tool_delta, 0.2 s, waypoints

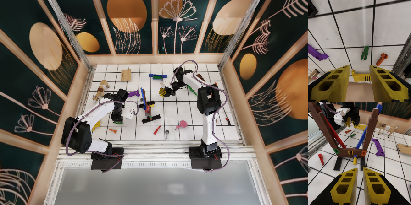R 35 813 543, -84 49 -22, -31 -10 94, 10. L -242 861 402, -14 99 10, -10 9 -99, 38. Camera 951, -1 86 51, 100 1 0

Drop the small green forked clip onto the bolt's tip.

R446489538503510506499 L507519531493494520501
